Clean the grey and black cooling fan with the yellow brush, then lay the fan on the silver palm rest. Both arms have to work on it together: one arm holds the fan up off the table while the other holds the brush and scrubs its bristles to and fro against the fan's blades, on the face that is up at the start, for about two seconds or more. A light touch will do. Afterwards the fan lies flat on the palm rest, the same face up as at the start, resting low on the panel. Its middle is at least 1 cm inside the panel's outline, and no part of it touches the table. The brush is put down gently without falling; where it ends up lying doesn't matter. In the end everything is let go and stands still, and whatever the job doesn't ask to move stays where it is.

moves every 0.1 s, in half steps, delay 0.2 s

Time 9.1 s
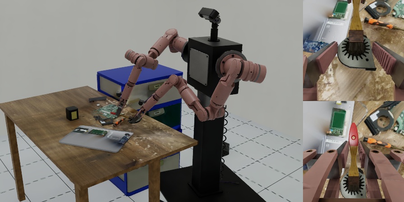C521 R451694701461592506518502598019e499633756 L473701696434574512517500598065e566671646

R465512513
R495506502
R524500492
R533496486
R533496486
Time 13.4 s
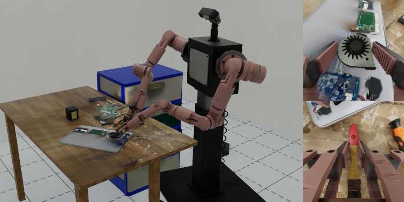C521 R467716706469590469429500570018e493666791 L446714677420559515517498598065e565675626

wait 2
R500500500500500500526 L500500500500500500517
R500500500500500500526 L500500500500500500517
R500498500500500500521 L500500500500500500514
R500498500500500500505 L500498500
R502490501 L503490499
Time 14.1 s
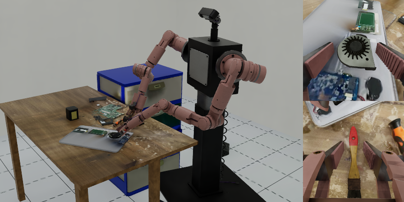C521 R467716706469590469429500570040e493666791 L446715677420559515517498599079e565675626

R503480503 L504482499
R505458504 L513464498
R506442507 L520450497
R510436508 L527444497
R512434513 L532446495
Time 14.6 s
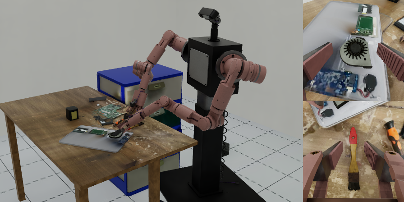C521 R468710707469590469429499570042e492664790 L448709677420559515517498599080e565675626

R508450507 L524464498
R505468504 L515476499
R503484503 L507488498
R500496500
hold
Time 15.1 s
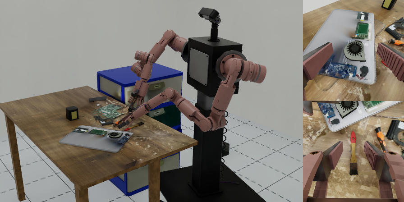C521 R471698709469590469429499570042e489660786 L454699676420559515517498599080e566676625

hold
hold
hold
hold
hold
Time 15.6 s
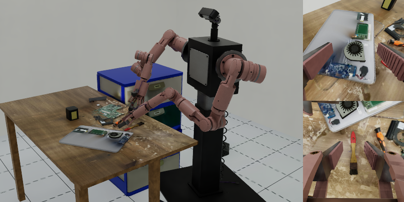C521 R471697709469590469429499570042e489660786 L454698676420559515517498599080e566676625

hold
hold
hold
hold
hold
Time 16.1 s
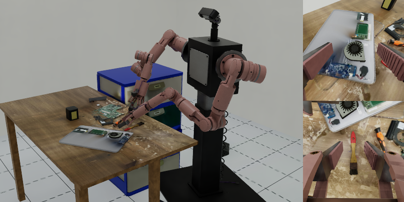C521 R471697709469590469429499570042e489660786 L454698676420559515517498599080e566676625

hold
hold
hold
hold
hold
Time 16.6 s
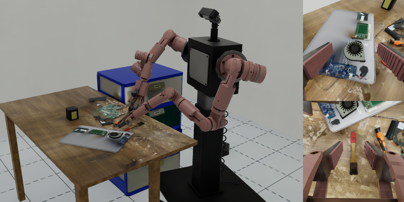C521 R471697709469590469429499570042e489660786 L455698676420559515517498599080e566676625

done
